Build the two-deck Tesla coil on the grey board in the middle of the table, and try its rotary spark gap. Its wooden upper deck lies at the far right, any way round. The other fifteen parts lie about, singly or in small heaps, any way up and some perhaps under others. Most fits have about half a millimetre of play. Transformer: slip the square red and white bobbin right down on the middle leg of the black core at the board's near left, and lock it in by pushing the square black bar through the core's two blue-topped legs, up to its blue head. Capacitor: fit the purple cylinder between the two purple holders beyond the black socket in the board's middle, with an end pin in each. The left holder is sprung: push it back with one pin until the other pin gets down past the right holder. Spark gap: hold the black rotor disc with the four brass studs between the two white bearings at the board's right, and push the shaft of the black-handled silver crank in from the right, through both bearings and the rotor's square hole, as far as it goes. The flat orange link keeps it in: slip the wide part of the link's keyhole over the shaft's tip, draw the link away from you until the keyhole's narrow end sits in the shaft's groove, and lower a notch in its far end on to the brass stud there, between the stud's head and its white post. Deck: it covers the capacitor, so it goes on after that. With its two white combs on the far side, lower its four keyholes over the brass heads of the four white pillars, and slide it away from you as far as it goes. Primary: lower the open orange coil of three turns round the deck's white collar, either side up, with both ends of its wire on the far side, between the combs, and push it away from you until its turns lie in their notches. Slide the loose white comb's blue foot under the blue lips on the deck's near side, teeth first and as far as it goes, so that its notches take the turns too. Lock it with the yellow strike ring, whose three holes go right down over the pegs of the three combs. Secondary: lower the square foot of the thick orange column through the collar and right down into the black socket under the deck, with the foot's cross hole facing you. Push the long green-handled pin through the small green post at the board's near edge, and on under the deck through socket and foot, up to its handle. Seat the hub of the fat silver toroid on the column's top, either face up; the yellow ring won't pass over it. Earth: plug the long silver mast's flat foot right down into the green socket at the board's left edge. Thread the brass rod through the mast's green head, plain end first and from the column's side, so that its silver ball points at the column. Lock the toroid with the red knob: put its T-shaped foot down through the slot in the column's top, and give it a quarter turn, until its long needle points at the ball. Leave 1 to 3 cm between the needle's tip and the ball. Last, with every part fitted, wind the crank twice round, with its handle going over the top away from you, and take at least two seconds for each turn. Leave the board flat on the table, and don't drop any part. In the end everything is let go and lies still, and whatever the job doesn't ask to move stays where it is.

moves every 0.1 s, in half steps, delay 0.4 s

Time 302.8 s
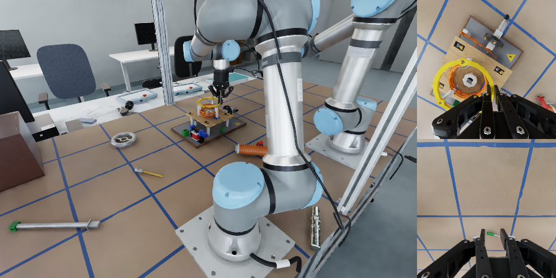C533 R603608548526594523435500576034 L515607500499600500595501470010

L500506500
L500506500
hold
hold
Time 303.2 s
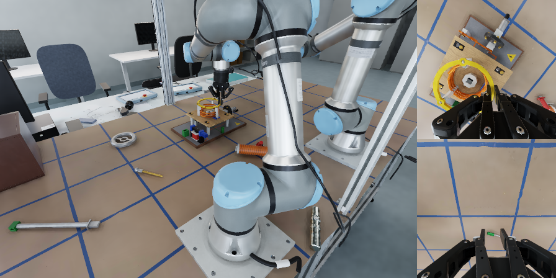C533 R603608548526594523435500576034 L515608500499600500595501470010

hold
hold
hold
L500500500500500500514
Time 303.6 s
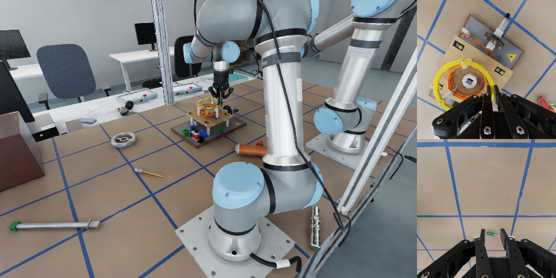C533 R603608548526594523435500576034 L515609500499600500595501470010

L500500500500500500513
L500500500500500500513
L500500500500500500513
L500500500500500500510
hold
